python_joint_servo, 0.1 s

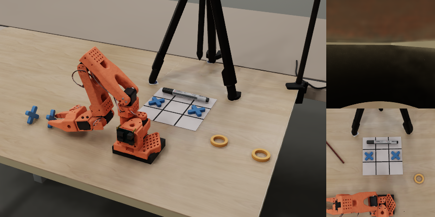R joints -96 47 61 -93 -87, -15 242 21, -9 96 -26, -100 -10 -1, 26. Camera -677 -368 565, 78 36 -51, 42 -91 0
arm.servo_j([-1.668, 0.828, 1.069, -1.625, -1.519])
arm.gripper.move(0.026)

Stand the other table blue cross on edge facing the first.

arm.servo_j([-1.674, 0.827, 1.072, -1.621, -1.518])
arm.gripper.move(0.048)
